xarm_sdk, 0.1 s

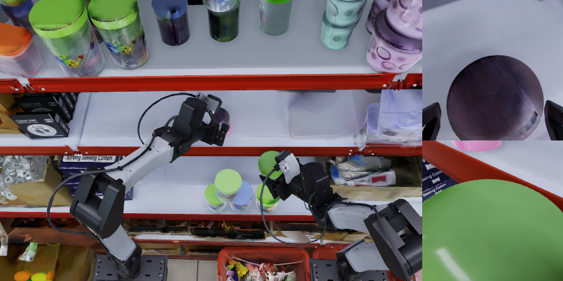R 278 -104 300, 66 63 -40, 70 -72 2, 74. L 400 78 380, 69 -34 -64, -45 -89 0, 98. Camera -250 -1 1339, 52 7 -85, 4 -100 -6
right.set_servo_cartesian([278.2, -103.5, 300.1, 177.1, -66.3, 46.9])
right.set_gripper_position(642)
left.set_servo_cartesian([400.2, 77.8, 380.5, -179.6, -50.4, -27.1])
left.set_gripper_position(845)

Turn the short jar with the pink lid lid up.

right.set_servo_cartesian([276.2, -74.8, 226.8, 179.5, -64.7, 59.0])
right.set_gripper_position(592)
left.set_servo_cartesian([415.8, 69.7, 370.6, -179.9, -48.8, -26.8])
left.set_gripper_position(850)
